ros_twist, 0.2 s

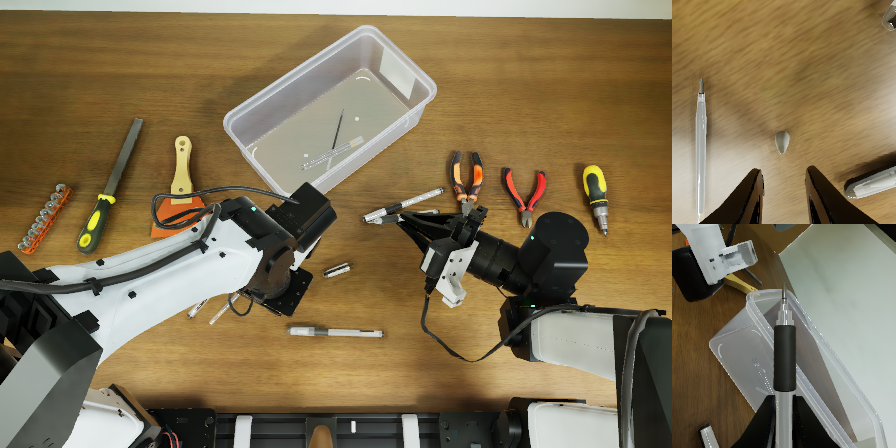R 274 -106 144, 49 86 -13, 62 -24 75, 10. L 198 83 40, 0 2 -100, -46 -89 -2, 22. Camera 39 -1 747, 36 -1 -93, 1 -100 1

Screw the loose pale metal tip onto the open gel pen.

right_twist: {linear: {x: 0.000, y: 0.000, z: 0.000}, angular: {x: 0.00, y: 0.00, z: 0.00}}
right_gripper: {position: 0.000}
left_twist: {linear: {x: 0.019, y: 0.000, z: -0.039}, angular: {x: 0.00, y: 0.00, z: 0.00}}
left_gripper: {position: 0.022}
